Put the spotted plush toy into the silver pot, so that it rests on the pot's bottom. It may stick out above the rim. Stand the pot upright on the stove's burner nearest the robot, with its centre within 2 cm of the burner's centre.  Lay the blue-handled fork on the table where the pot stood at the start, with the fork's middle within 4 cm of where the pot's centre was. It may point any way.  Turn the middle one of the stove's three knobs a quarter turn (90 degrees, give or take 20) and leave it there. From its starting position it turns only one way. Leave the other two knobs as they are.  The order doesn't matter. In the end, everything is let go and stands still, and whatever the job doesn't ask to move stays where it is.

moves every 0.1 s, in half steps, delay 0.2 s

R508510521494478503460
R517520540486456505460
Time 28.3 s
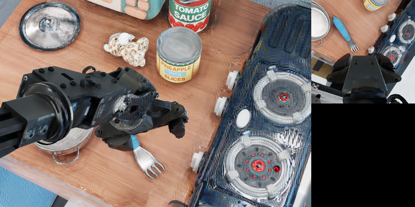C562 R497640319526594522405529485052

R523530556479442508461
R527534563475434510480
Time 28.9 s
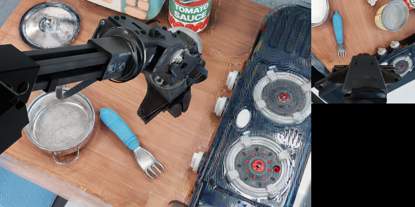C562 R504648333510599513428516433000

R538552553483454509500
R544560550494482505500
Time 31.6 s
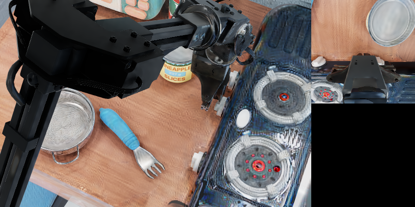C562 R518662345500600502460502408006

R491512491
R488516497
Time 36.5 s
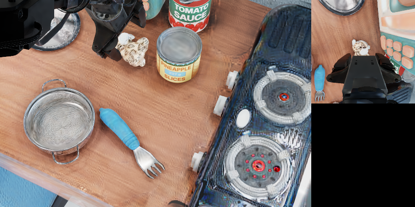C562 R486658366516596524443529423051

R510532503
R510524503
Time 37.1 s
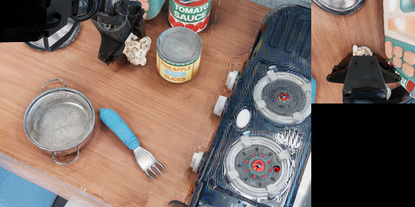C562 R487666368516596525445529422034

R504504494498502500472
R504504494498502500472
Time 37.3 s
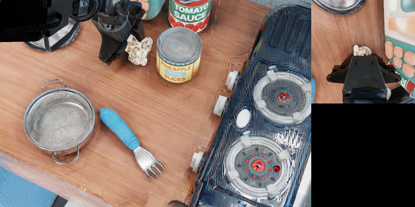C562 R487666368516596525446529421029

R497478492
R491454485
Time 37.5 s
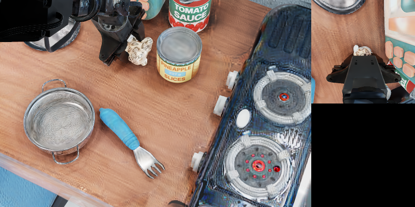C562 R487666368516596525446529421029

R484438475500506502490
R477428468500508504490
R460448446495528510490
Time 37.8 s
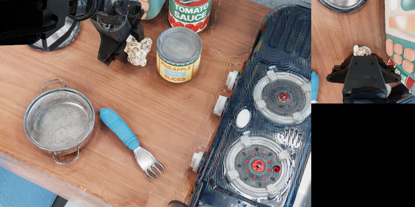C562 R486664367516596523445528421029

R448470431491546513490
R435488416487552517490
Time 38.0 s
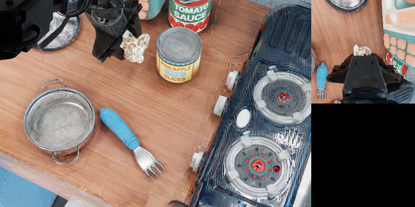C562 R485656362516596522440527425029

R429494414487552517490
R431502410486554519490
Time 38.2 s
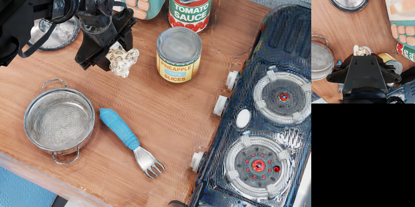C562 R481655355514598516425521437029

R433506412486558521490
R447504433489544515490
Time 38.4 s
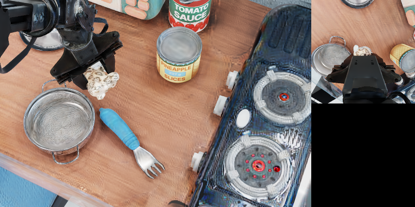C562 R474655346510599509413513452029

R462502455491526509490
R478498478496512506490
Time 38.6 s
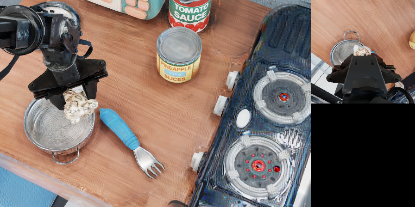C562 R469656338505600504405506469029

R489496491
R494494497
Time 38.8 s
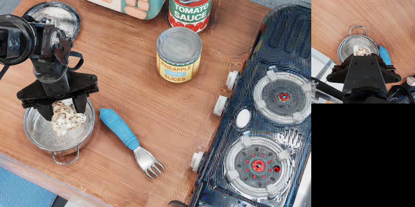C562 R466657335502600501403503476029

R494496496
R494496496
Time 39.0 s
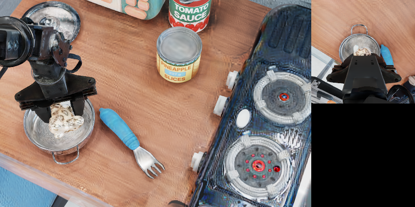C562 R465657334502600501403502477029

R494494497
R496496500
hold
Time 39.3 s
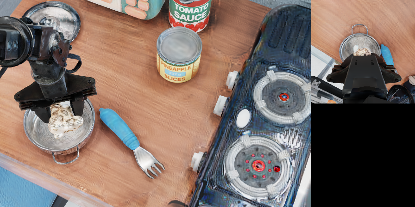C562 R465656334502600501403502477029

hold
hold
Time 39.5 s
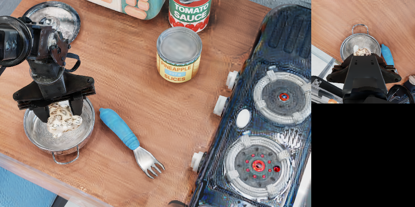C562 R465656334502600501403502477029

R496516498
R496532498
R496544498
R496550496
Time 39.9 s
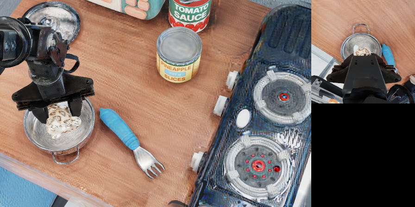C562 R465657334501600501403501477029

R496540498
R500530502
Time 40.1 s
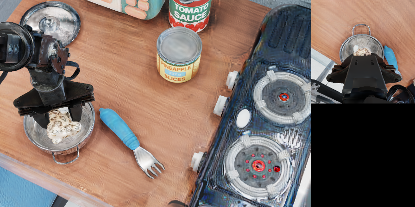C562 R464660334501600501403502478029

R506516504500500500520
R509508507502500498520
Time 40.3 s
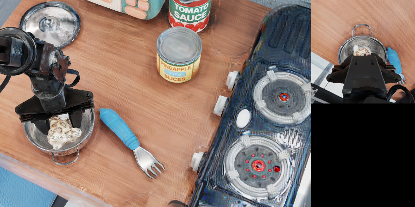C562 R464664333501600500403501478029

R510508505502500498517
R506504504
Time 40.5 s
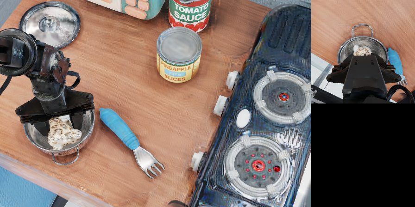C562 R464665333501600500402501478038

R506502504
R506504504
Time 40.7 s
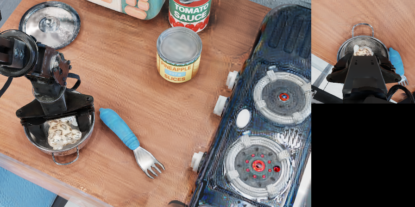C562 R464666332501600499402501478048

R506502504
R504504504
R502504502
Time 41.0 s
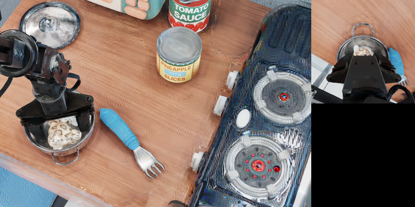C562 R464666333501600499402501478048

hold
hold
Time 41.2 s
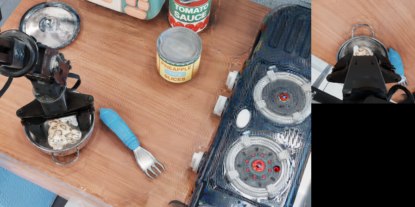C562 R464666333501600500402501478048

hold
hold
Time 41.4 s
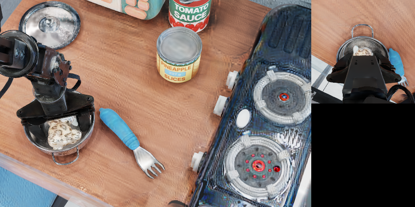C562 R464666333501600500402501478048

R500474500
R502448500
R496440500500500502476
R490442501500500500476
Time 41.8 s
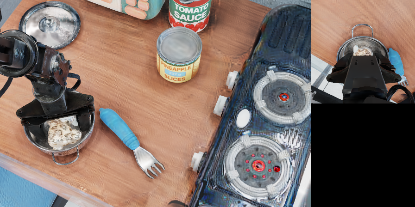C562 R464665333501600500402501478048

R470464495500500500486
R450480494
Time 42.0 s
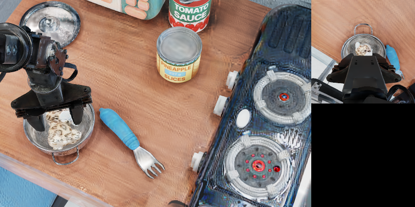C562 R463659333500600499402500478033

R443496489
R445506485
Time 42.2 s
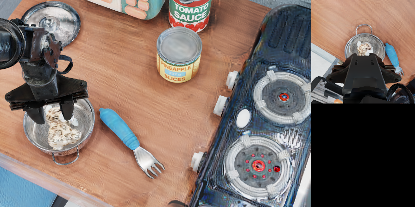C562 R461656333500600501402500481025

R467516489
R485526493
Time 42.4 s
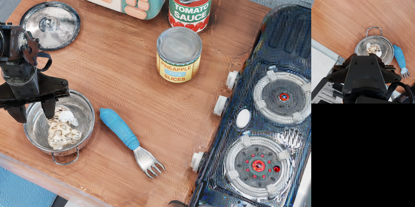C562 R457655333500600501402500481025

R497518494
R497510492
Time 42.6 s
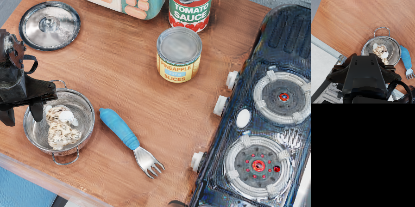C562 R453657333500600502402500480025

R496500498
R498500496
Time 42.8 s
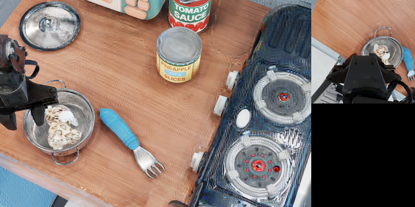C562 R453658332500600501402500480025

hold
hold
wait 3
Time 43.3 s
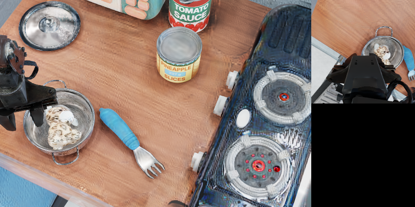C562 R452658332500600501402500480025

hold
R498516498
R498534496
R498536496
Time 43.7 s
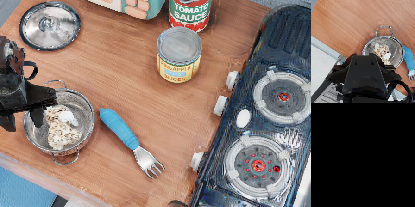C562 R452659332500600501402500479025

R499530494
R498516498498500500475
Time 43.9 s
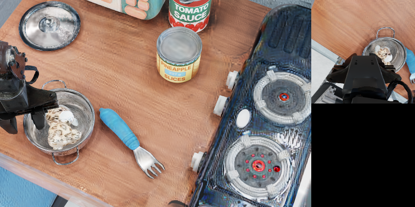C562 R452661332500600502402501479025

R498506498498500500475
R500502500500500500487
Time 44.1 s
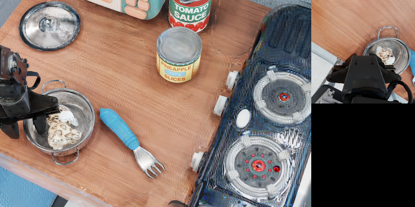C562 R452664331501600501402501479019

R500502500500500500491
R500502498500500500491
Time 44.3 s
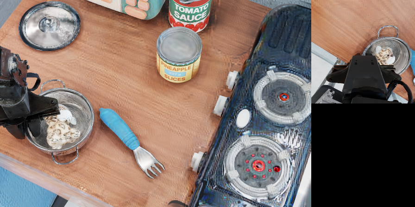C562 R452665331501600501402501479010

R500502500500500500491
R500476500
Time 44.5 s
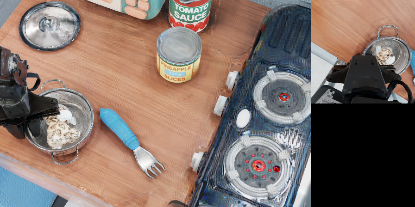C562 R452665331501600501402501479010

R502448502
R504440502
R503442508
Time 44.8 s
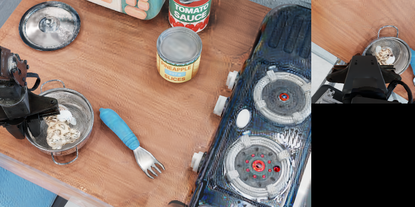C562 R452663331501600500402501479010

R502468502
R504484504
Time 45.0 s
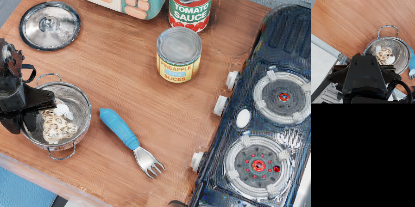C562 R452658330501600499402500479010

R502494504
R502494504
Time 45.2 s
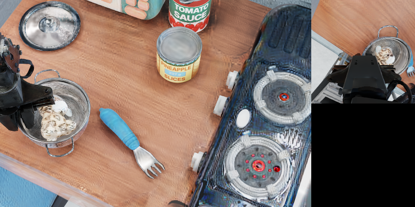C562 R452656330500600499402500478009

R504492502
R504492502
R502494502
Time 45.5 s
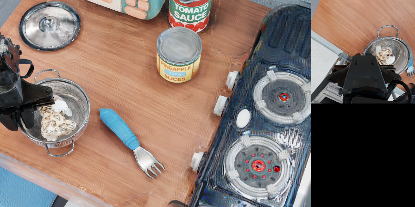C562 R452656330501600499402500478009

R502496502
hold
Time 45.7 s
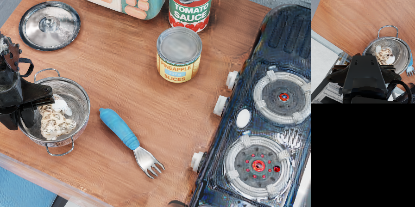C562 R452655330501600499402500478009

hold
hold
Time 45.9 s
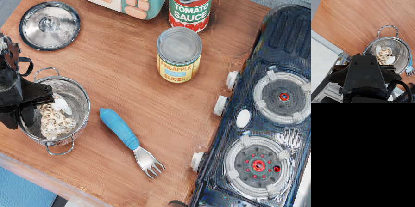C562 R452655330501600499402500478009

hold
R522492496500504500491
R547486490500508500491
R580474483500512498491
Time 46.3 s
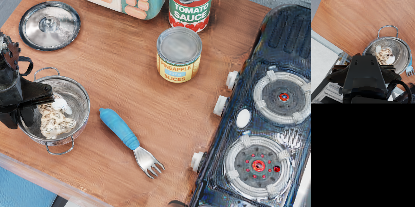C562 R452655330501600499402500479009

R600468476498516496491
R611470473500518496491
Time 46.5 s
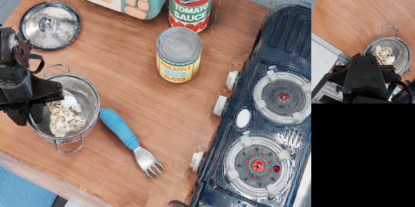C562 R455653331501600501402501481009

R613474473500518496491
R613482471500518496491
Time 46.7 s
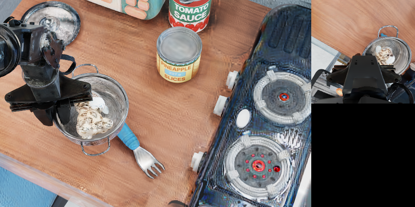C562 R465650329502600500401502485009

R615488474502518496491
R614496476500518496491
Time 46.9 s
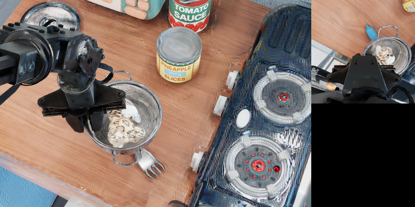C562 R478647325503600499400503492009

R616502476500518498491
R615508472498518498491
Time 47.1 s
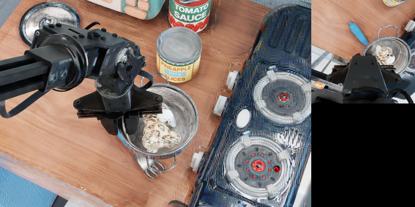C562 R490645323506600501400506498009

R615508472498518498491
R596510476500514498491
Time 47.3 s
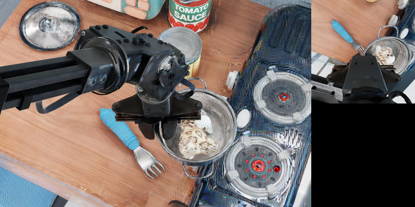C562 R501645321507600501400507503009

R580516479500512500491
R543528486498506500491
